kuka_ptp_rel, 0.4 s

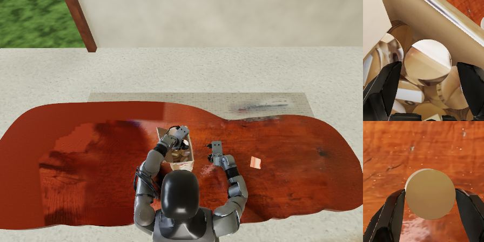R joints -55 -32 19 22 70 62 -31, 376 -162 39, 53 0 -85, 1 -100 0, 49. L joints -104 21 -93 61 -88 48 -23, 415 11 107, 35 -40 -85, -68 -73 6, 60. Camera -127 -7 1117, 57 2 -82, 2 -100 -2

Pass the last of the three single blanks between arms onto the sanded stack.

R: PTP_REL {A1 -0.01, A2 0.15, A3 0.20, A4 0.29, A5 -0.27, A6 -0.29, A7 0.25}
R: GRIP(42.2)
L: PTP_REL {A1 0.03, A2 -0.43, A3 -0.20, A4 0.90, A5 0.27, A6 -0.13, A7 -0.63}
L: GRIP(59.9)
